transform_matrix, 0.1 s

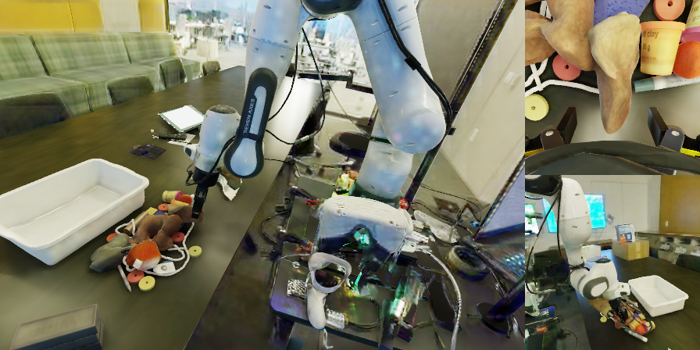R 496 72 73, 17 7 -98, 34 -94 -1, 76. Camera 181 650 622, 17 -84 -52, -95 -28 14
matrix: 0.926 0.336 0.174 0.496 0.328 -0.942 0.073 0.072 0.188 -0.011 -0.982 0.073; gripper: 0.076

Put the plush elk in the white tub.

matrix: 0.919 0.344 0.194 0.509 0.337 -0.939 0.072 0.073 0.207 -0.001 -0.978 0.048
